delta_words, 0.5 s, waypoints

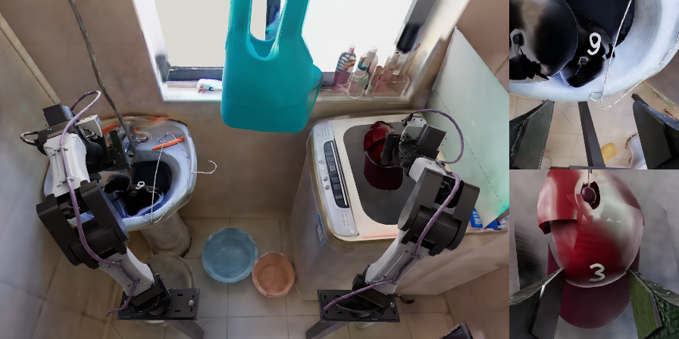R 474 782 605, 9 57 81, 99 -2 -10, 65. L -403 719 494, 1 88 48, 94 -17 29, 87. Camera 1664, 1 82 57, 100 -1 0

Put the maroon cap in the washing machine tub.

R right 1 down 77 near 17 tipnear 6 cw 3 tipleft 2 close 40 L left 49 down 10 away 4 tipnear 6 ccw 11 tipleft 3 close 1
